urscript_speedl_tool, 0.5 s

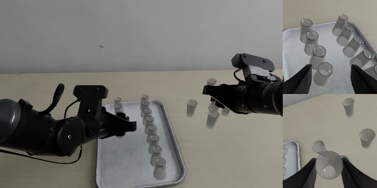R 204 328 384, -15 65 75, 95 30 -7, 32. L -73 376 358, 33 60 73, 94 -19 -27, 50. Camera 462, -1 63 78, 100 2 0

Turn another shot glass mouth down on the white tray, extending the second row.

speedl(in_tool([-0.031, -0.109, -0.016, 0.21, -0.08, 0.33]), a=5) # right
rq_move(181) # right
speedl(in_tool([0.032, 0.007, -0.046, -0.14, 0.03, -0.44]), a=5) # left
rq_move(124) # left
